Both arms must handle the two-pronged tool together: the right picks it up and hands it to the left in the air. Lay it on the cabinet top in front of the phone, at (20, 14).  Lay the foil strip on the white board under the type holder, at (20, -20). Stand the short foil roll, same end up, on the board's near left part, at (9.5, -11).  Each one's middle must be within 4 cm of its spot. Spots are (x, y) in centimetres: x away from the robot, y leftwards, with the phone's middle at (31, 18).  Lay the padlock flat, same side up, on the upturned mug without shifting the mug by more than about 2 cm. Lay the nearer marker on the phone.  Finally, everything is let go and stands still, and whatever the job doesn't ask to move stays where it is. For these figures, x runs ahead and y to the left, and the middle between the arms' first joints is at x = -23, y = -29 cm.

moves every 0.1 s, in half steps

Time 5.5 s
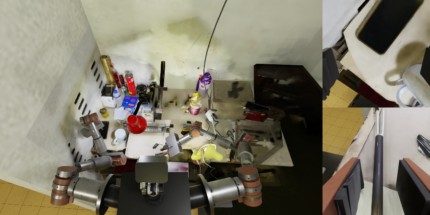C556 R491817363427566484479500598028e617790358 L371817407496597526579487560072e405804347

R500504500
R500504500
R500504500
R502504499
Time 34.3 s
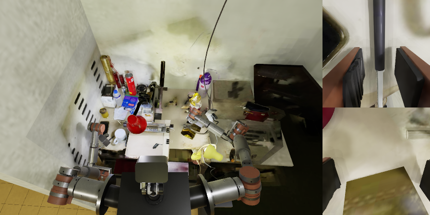C556 R571847442539582543577496437068e607778369 L380847398506600506573499432026e378818331

R498480501500498500505
R500458500
R500472500
R501492502
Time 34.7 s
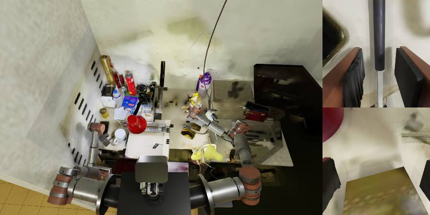C556 R570842441538582543578496437068e607776369 L380847398506600506573499432026e378818331

hold
hold
hold
R487494491498498501500e497498503
R455480464494490502500e495490505
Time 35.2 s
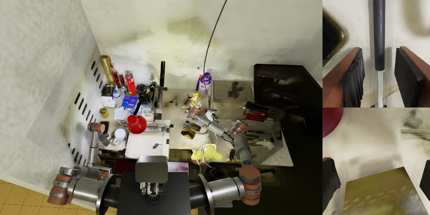C556 R568841439538583542579495439068e607776370 L380847398506600506573499432026e378818331

R421464428492476502500e492482510
R403450393487466499500e490474515
R412446364484460494500e486468518
R433446348483456490500e486464518
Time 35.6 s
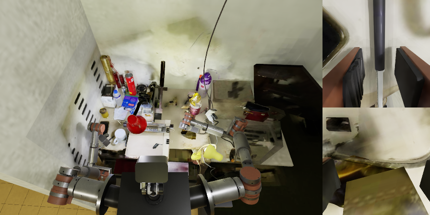C556 R550832414529586541592487462068e605771373 L380847398506600506573499432026e378818331

R466452350484454486500e488464518
R494458367487458483500e490468515
R510468398491468482500e489474511
R511480441495480489500e492484508
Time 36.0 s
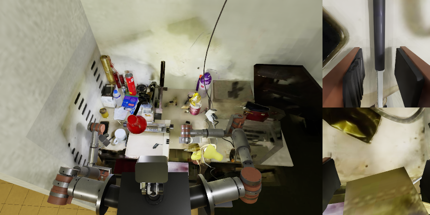C556 R549824389529587540596473489068e603765375 L380847398506600506573499432026e378818331

R505492480499492496500e499494502
hold
hold
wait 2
R462490504504494507500e479488508
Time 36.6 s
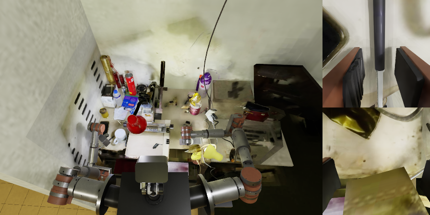C556 R548823387528587542596473492068e600762376 L380847398506600506573499432026e378818331

R367460506513480526500e430452523
R267424494523464541500e371406530
R217396462527450549500e334368521
R229394423524446545500e334354497
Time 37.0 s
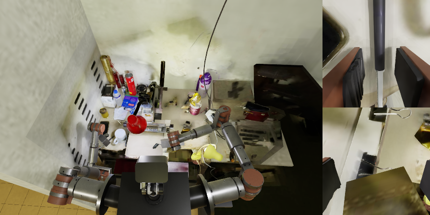C556 R500807382487581557598504518068e577745380 L380847398506600506573499432026e378818331

R290414409519452532500e359370477
R374448432513468517500e408414475
R455480473505488505500e463464487
R492496494
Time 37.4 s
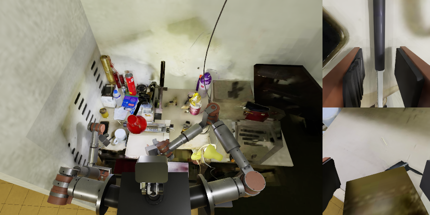C556 R477798371467575558592513537068e559729376 L380847398506600506573499432026e378818331

hold
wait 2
R487502506e498510499
R455508518503498503500e486538495
R423516531505496505500e472572487
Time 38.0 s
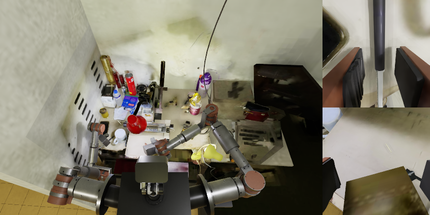C556 R471799375466573559592513537068e557734375 L380847398506600506573499432026e378818331

R410528543507498502500e461598477
R414544552508502498500e455608464
R433560551508504492500e455608456
R456566543505504486500e460598453
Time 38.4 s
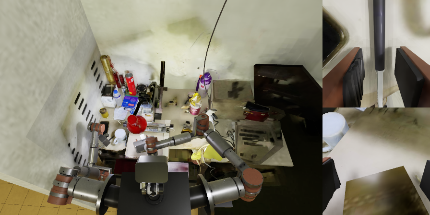C556 R455808386469570565593506537069e550754369 L380847398506600506573499432026e378818331

R475562531503504487500e472576458
R490544515500502492500e482546472
R497520503e493518488
R498504501
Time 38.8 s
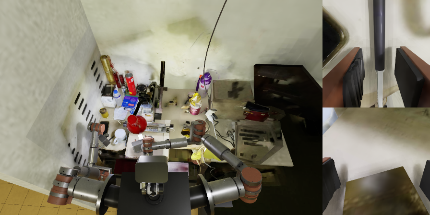C556 R453816390474571565593501536068e546763364 L380847398506600506573499432026e378818331

hold
hold
hold
R499500498500500500514
hold
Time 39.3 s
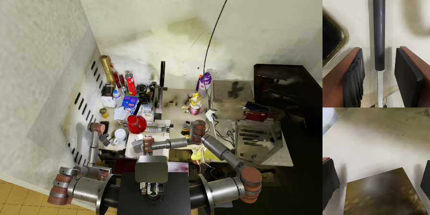C556 R453816390474571565593501536070e546763364 L380847398506600506573499432026e378818331

hold
hold
hold
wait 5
R496494486501498502500e497486505
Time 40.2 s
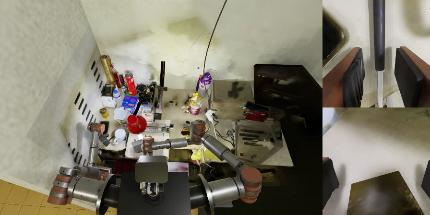C556 R453816389473571565593502536071e546761364 L380847398506600506573499432026e378818331

R490486449501490504500e491450515
R500486415501482502500e488408524
R530498411499482496500e488386524
R559512435500488492500e492392517
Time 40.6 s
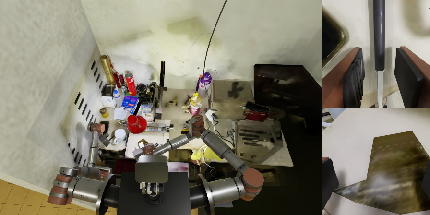C556 R456815372467572561589503545071e544746368 L380847398506600506573499432026e378818331

R556512469502494491500e494426508
R525504493503498495500e496468501
R504498501
hold
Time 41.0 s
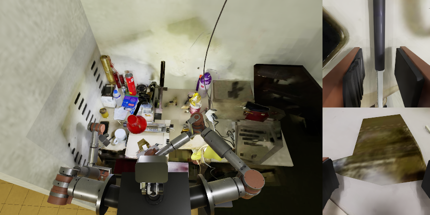C556 R461816370468573561588500547071e544739368 L380847398506600506573499432026e378818331

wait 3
R500502500
R500504500
R500506500
R500506500e511540501
R500506500e513548503
R501508498
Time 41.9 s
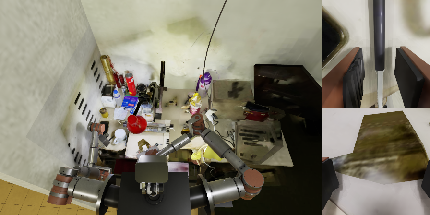C556 R461818369468573561588500547071e545744368 L380847398506600506573499432026e378818331

R501506498
hold
R500502500e508534500
R500504500e510540499
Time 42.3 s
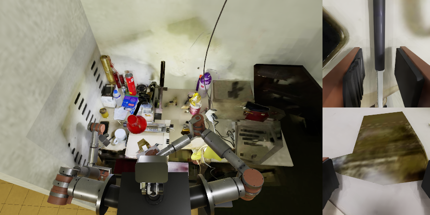C556 R461818370468572561588499547071e546747368 L380847398506600506573499432026e378818331

R501508498
R500504500
R500504500
Re507530496
